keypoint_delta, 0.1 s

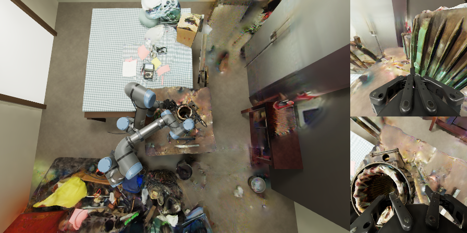R 142 1206 150, 16 96 23, 55 11 -83, 75. L 36 1309 307, 92 40 2, 2 1 -100, 0. Camera 1391, 0 99 15, 100 0 0

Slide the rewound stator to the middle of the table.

R505504494502501494498499502 L502500494500500503500500494
